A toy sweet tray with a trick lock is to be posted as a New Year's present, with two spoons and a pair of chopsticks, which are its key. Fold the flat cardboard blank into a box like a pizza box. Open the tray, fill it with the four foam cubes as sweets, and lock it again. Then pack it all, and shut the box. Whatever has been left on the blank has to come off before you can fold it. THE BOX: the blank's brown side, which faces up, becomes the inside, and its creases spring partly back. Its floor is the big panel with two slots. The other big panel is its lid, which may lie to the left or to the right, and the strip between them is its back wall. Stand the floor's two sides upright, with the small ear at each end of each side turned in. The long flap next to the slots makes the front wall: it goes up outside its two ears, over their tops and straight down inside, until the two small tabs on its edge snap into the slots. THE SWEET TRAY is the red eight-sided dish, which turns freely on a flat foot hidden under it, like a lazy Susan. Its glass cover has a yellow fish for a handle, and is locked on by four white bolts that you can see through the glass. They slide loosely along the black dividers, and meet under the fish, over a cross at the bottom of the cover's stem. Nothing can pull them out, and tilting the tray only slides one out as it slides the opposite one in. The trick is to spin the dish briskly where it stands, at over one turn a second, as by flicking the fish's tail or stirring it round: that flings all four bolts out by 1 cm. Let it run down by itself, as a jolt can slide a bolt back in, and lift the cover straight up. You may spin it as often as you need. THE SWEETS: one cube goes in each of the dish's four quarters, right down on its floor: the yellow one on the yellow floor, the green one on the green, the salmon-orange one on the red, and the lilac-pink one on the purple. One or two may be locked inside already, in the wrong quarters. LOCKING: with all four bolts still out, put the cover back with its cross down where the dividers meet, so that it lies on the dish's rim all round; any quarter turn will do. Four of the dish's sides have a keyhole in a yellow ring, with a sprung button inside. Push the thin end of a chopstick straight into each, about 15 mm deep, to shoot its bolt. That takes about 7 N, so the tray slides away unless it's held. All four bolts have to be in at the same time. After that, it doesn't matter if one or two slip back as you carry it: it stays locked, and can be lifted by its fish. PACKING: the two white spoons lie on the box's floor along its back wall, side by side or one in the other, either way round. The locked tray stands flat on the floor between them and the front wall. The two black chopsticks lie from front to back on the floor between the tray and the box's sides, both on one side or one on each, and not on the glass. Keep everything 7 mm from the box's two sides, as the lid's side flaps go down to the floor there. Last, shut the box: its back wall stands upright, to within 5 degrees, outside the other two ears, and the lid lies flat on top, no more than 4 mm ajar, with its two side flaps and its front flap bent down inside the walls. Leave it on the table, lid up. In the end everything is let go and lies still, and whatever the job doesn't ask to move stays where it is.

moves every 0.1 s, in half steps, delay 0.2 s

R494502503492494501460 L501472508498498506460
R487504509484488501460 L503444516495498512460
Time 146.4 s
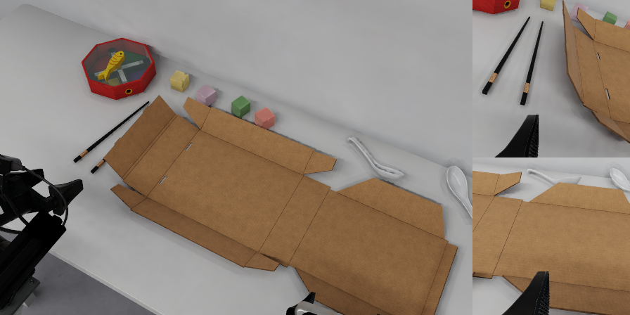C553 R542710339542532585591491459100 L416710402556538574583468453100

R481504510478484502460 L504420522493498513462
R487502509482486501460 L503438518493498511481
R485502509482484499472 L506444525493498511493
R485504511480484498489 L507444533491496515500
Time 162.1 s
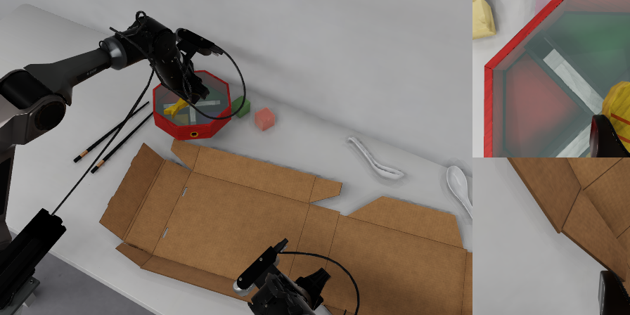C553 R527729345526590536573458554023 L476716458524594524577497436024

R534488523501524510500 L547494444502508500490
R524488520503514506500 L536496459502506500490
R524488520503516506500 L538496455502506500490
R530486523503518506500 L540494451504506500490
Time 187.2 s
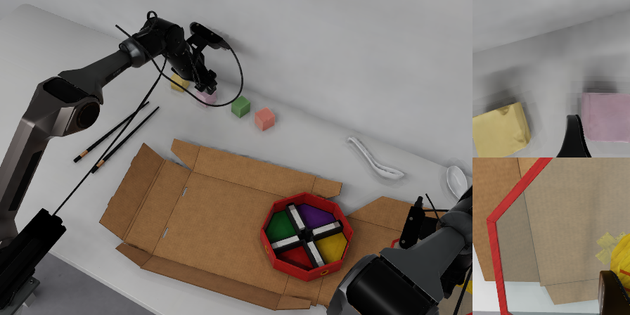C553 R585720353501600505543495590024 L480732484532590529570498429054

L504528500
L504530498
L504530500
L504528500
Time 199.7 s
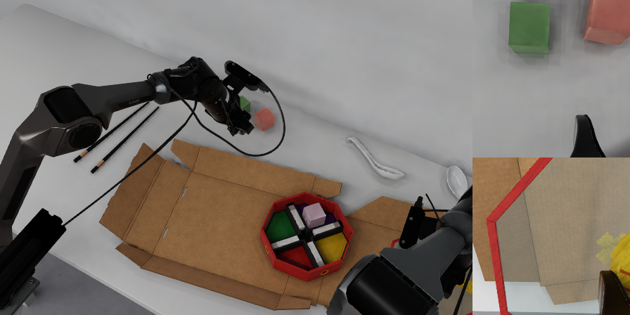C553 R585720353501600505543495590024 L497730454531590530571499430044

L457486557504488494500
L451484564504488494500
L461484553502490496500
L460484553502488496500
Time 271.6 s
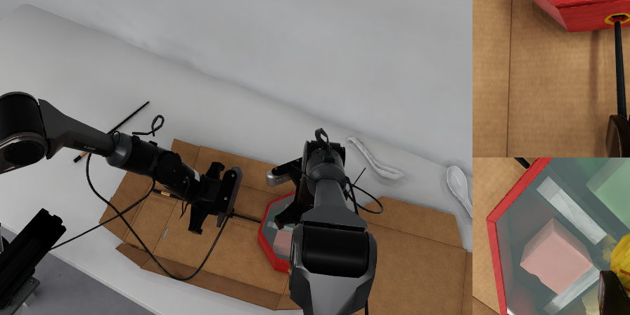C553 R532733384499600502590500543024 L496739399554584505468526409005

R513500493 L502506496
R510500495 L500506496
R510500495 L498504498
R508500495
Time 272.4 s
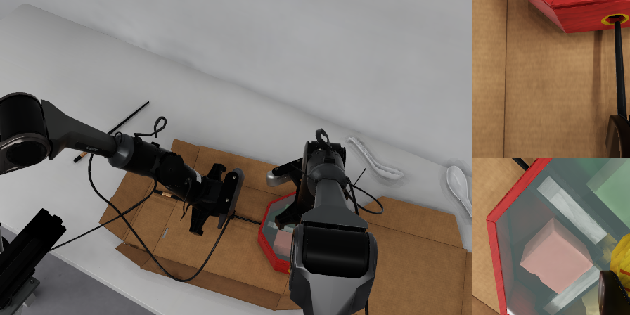C553 R532733384499600502590500543024 L496740398553585505467526409005

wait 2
L500498502
L500494504
L506494500
L510494499
L512494497
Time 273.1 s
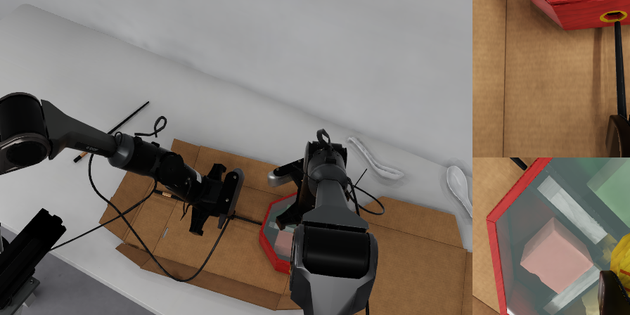C553 R532734384499600502590500543024 L497739398553585504467525409005

L514498495
L519496492500500498497
L523496490
L525492490
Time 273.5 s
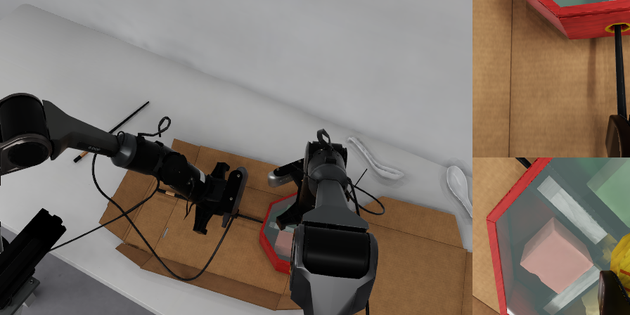C553 R533734384500600502590500543024 L499739398553585505467526409005

R496500502 L523492490500502496497
R494500501 L525490488502502494497
R494500501 L527488486502502494497
R494500501 L531486485503502492497
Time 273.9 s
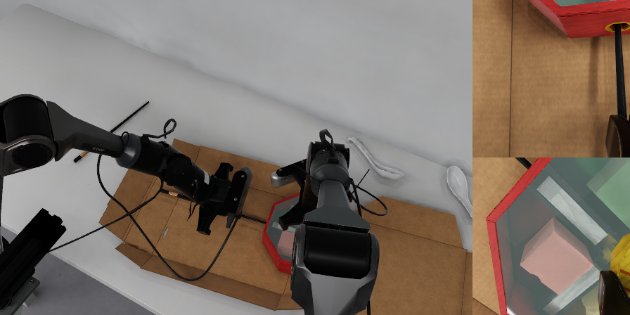C553 R534734384500600502591499542024 L500739398552585505467525409005

R494500501 L533484485503502492497
R494500501 L533484485503502492497
R494500501 L529484486503502492497
R494500501 L525484488503502492497
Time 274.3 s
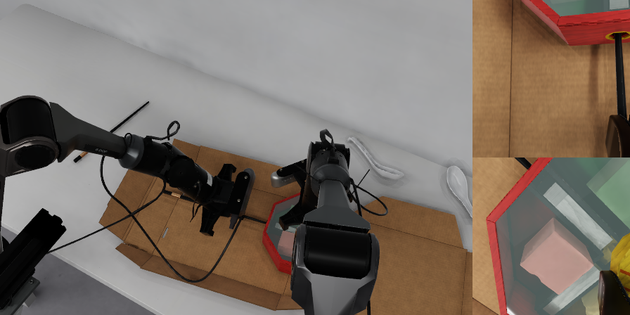C553 R534734384500600502591499542024 L502739397553585505467525409005

R494500501 L523484488503502492497
R496500500 L523484488503502492497
R496500500 L523484488503502492497
L521484490503502492497
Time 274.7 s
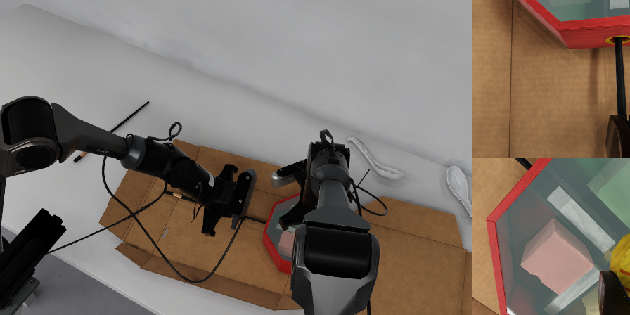C553 R534734384500600502591499542024 L502739397553585505467525409005

R496500500 L517484493502502494497
R496500500 L515486493502502494497
R496500500 L514486495502502494497
R494500500 L514486495502502494497
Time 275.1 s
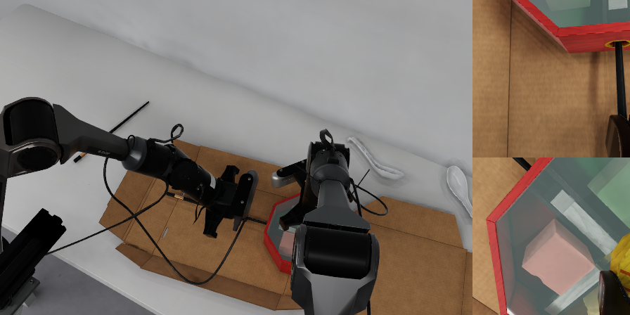C553 R534734384500600502591499542024 L503739397553585505468525409005

R496500500 L514486495502502494497
R496500502 L514486495502502494497
R496500502 L514486495502502494497
R496500500 L514486495502502494497
R496500502 L514486495502502494497
L514486495502502494497
L514486495502502494497
L492490501
L471494510500502498497
L455498514
L444500517500500502497
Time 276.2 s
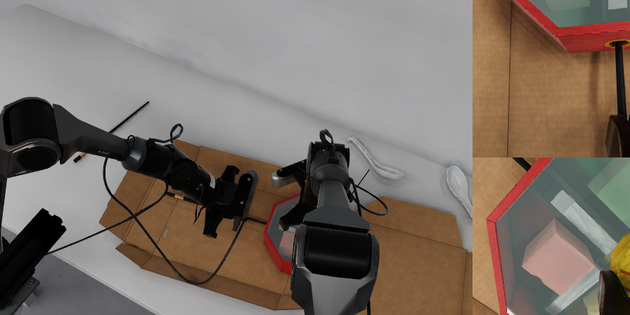C553 R534734384500600502591499542024 L502739397554584505467526409005

L451502510494496503497
L451506508485490507497
R508500499500518500490 L458506499473484508497
R510500499500534500490 L461508487463480511497
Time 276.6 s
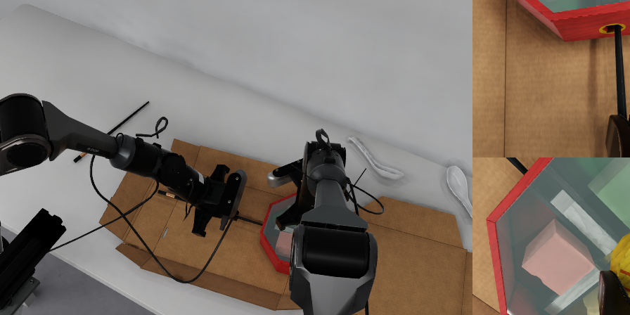C553 R532734384500600502590500544024 L498739397554584504466526409005

R508500497500548500490 L463510481459478513497
R508500497500548500490 L468508479459478511497
R508500497500538500490 L473504488469482509497
R508500497500540500490 L478504494479488506497
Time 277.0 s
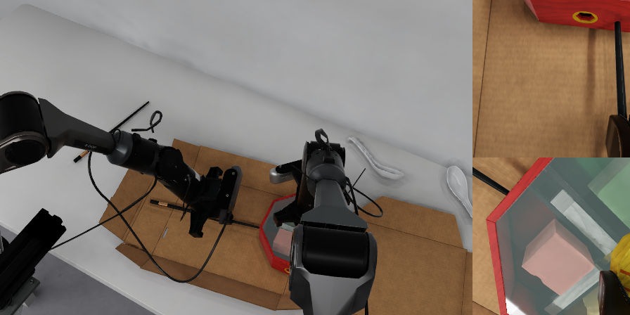C553 R532734384500600502597500526024 L495739394551586494475508403005

R508500497502546500490 L480504498488494505497
R508500497502552500490 L482504499492498505497
R508500497502554498490 L482504501492498505497
R508500497500554498490 L482504503494498505497
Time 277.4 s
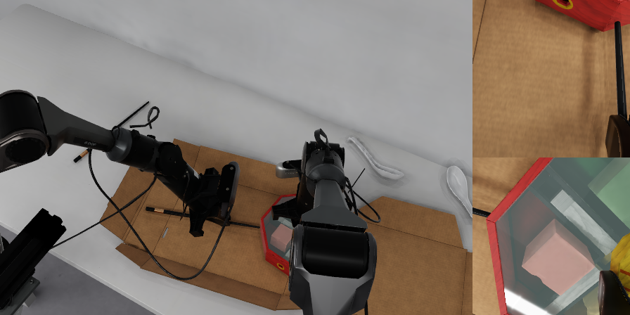C553 R532734384500600502600500504024 L494739394551585491480502402005

R506500497500554500490 L484504503
R506500497500552500490 L488504505
R508500497500552498490 L490504505
R508500497500552498490 L492502503
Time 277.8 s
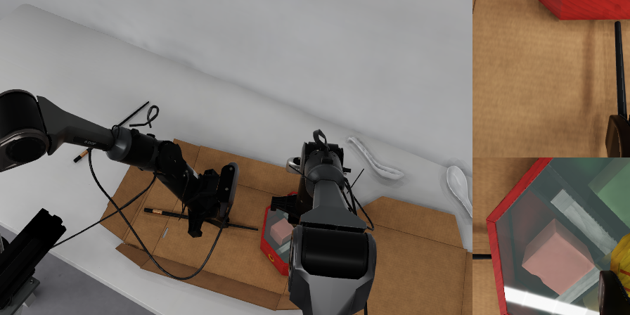C553 R531734385500600501597500475024 L493739393550586489480499402005

R506500497500552498490 L496500502
R506500497500552498490
R506500497500552498490
R508500497500552498490
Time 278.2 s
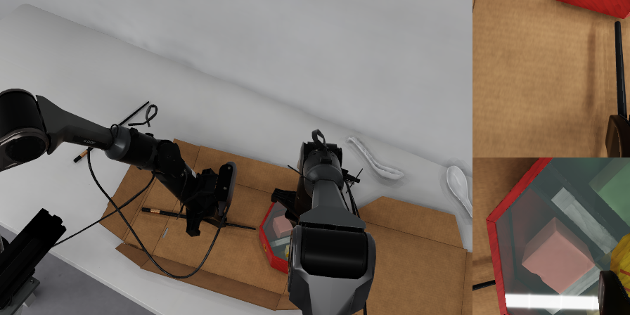C553 R531734385501600501586500448024 L492740393549586489481498402005

R508500497500550498490
R508500497500548498490 L506500499
R508500497500546498490 L512500497
R508500497500536498490 L514500497
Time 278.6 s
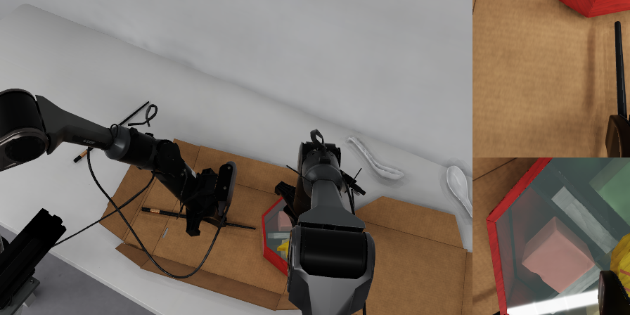C553 R531733385501600501570500429024 L492740393549586489481498402005

R508500497500522498490 L512500499
R510500497500510496490 L508504497
R510500497 L506506495
R510500497 L506506495
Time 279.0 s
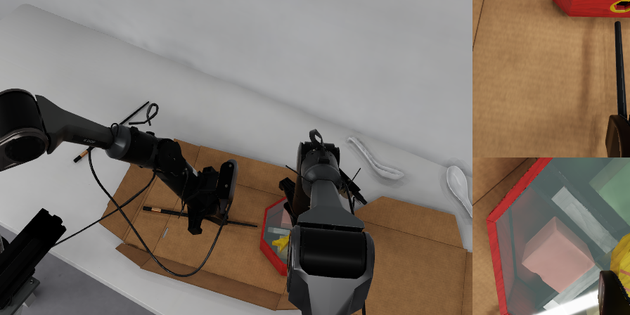C553 R531733385501600500557500418024 L493739394550586490482499402005

R510500497 L506506495
R508500497 L504506496
R508500497 L502504498
R508500499
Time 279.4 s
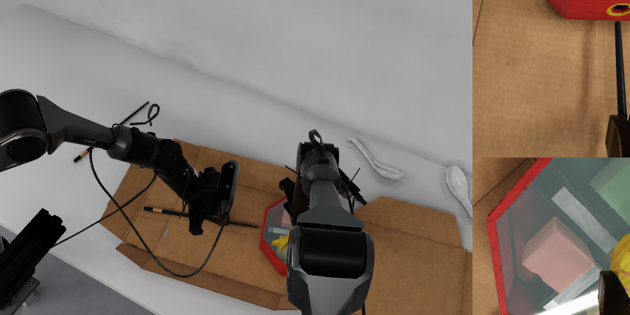C553 R531734385501600500556500417024 L494739394550586489481499402005

R508500499
R508500499
R506500499
R504500498
hold
L502500498
L504500496
L506498495
L506498495
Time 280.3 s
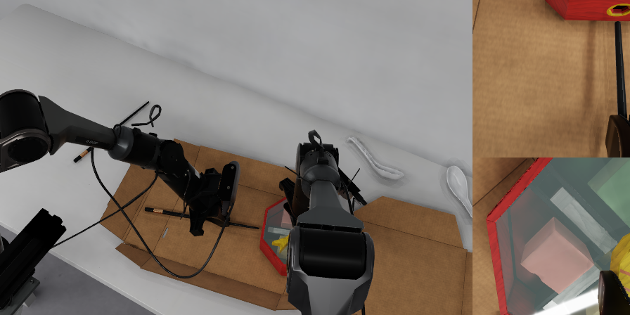C553 R531734385502600501556500417024 L494739393549586489481498402005

L510498497
L512498497
L514498497
L514498497
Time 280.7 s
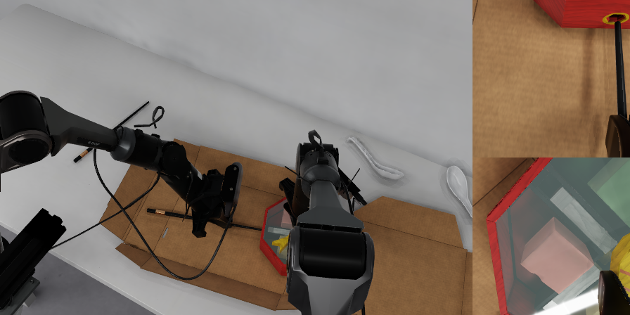C553 R531734385502600501556500417024 L496739393549586489481498402005

L520496498500500498497
L524494498500500496497
L528490496502498494497
R498500504 L524490498502498494497
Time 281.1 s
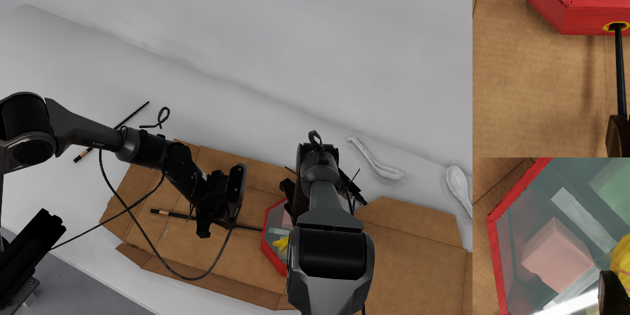C553 R532733385502600500556499417024 L497739392548587488480497402005

R496500504 L526488498502498494497
R496500504 L530486498503498492497
R496500504 L532484499503498492497
R494500503 L534482499503498490497
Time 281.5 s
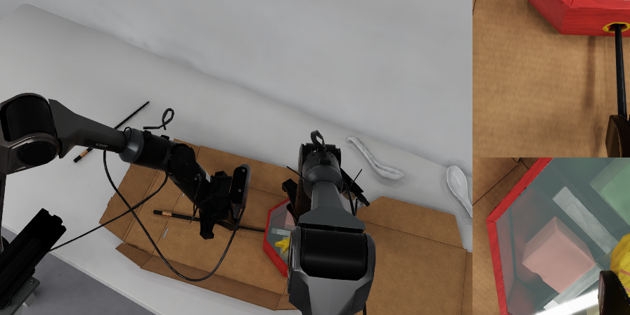C553 R533733384503600500555498417024 L499740391548587488481497402005

R494500503 L534480499503498490497
R494500503 L530482500503498490497
R496500504 L528482500503498490497
R496500504 L526482500505498490497
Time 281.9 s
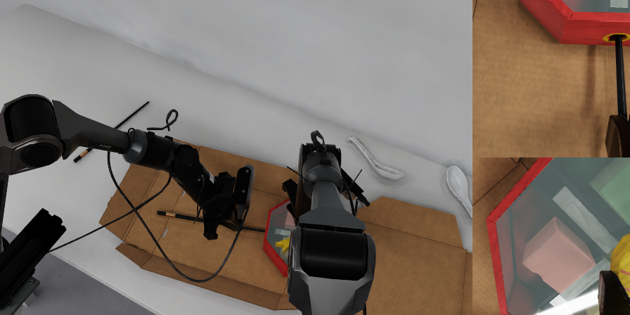C553 R533733384503600500555498417024 L501740391549587488481497402005

R496500504 L524480500505498490497
R496500504 L524480500505498490497
R496500504 L526482502505498490497
R496500504 L524482502505498492497
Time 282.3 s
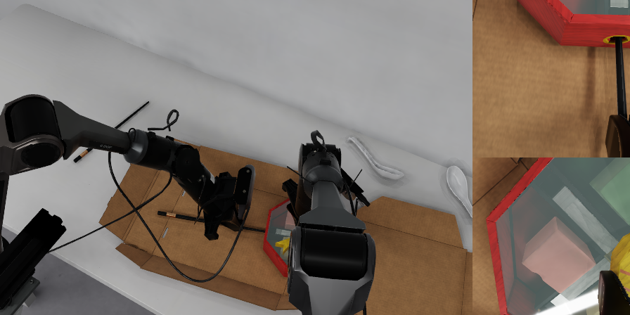C553 R533733384503600500555498417024 L501740391549587488481497402005

L520482502503498492497
R496500502 L518484501503500492497
R496500502 L516484503503500492497
R496500502 L516484503503500492497
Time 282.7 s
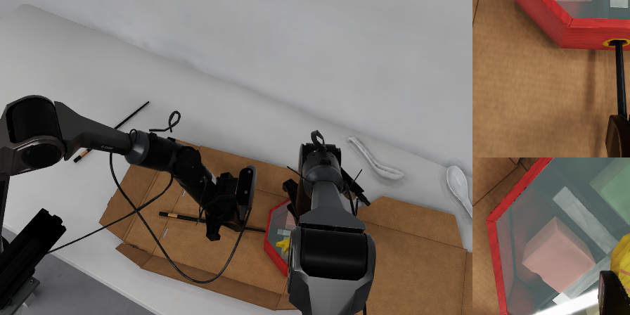C553 R533733384503600500556498417024 L501740391549586489481498402005

R496500502 L516484503503498492497
R494500501 L516482503503498492497
R494500501 L516482503503498492497
R494500501 L516482503503498492497
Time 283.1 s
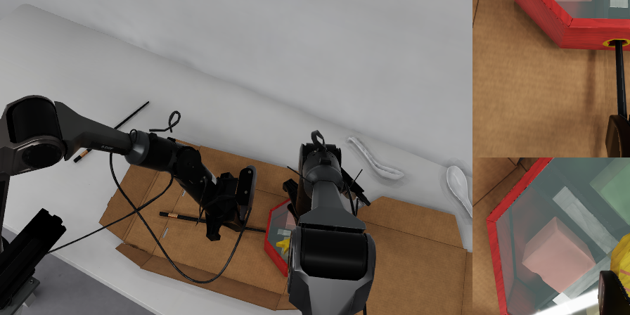C553 R533733384503600500555498417024 L502740391549586489481498402005

R496500502 L516482503503498492497
R496500502 L516484503502498494497
R496500502 L516484503503498492497
R496500502 L492488505502500494497
R496500502 L467492509502500498497
R496500502 L449496512
R496500502 L439500513500500502497
R496500502 L452500500506496502497
L455506488509488507497
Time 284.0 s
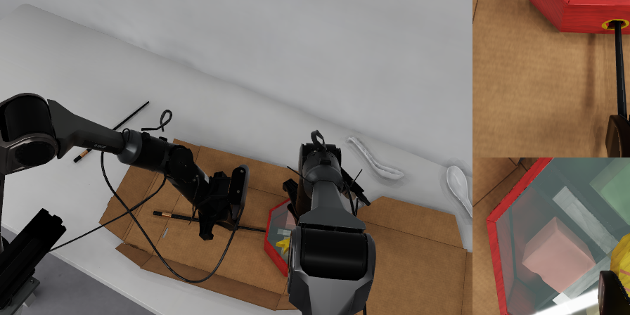C553 R532733385503600501556499417024 L498739392551585490481500402005

R506500497498516500490 L464508475517480509497
R508500497498516500490 L472508478515484509497
R506500497498528500490 L473510482515484509497
R506500497498522500490 L477508486513484507497
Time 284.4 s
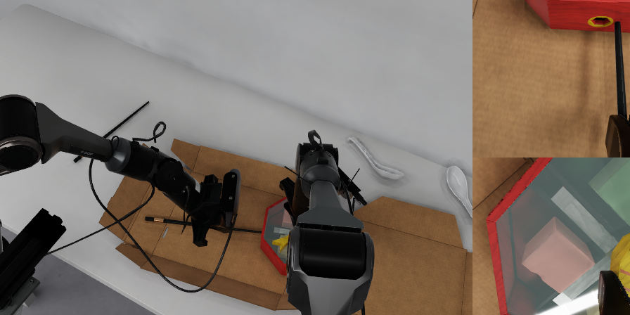C553 R531733385502600501554500416024 L495738389550586499487506401005

R506500497498530500490 L476508480515482509497
R506500497498522500490 L479504482518484505497
R506500497498528500490 L482502476522480506497
R506500497498524500490 L483500485520484506497
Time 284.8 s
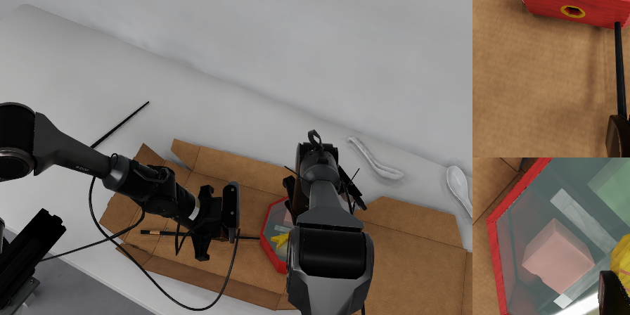C553 R532733386502600501543500410024 L494739384547588512497514401005

R506500497498526500490 L479502492521478508497
R506500497498526500490 L476504502521478510497
R506500497498526500490 L476506504521476510497
R506500497498522500490 L475510510521480512497
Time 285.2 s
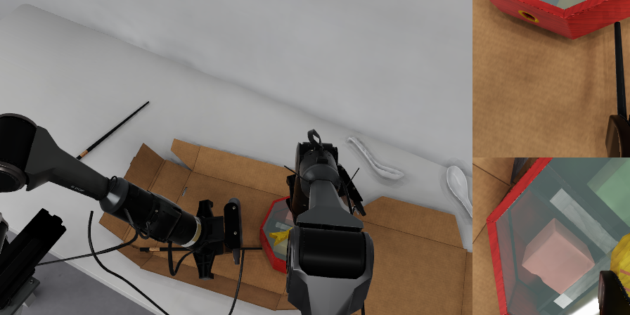C553 R532733386502600501532500405024 L495737377547586521503522402005

R506500497498516500490 L475512516517484511497
R506500497498524500490 L474514524513488509497
R504500496498536500490 L476514528511492509497
R504500498498544500490 L477514530509494509497
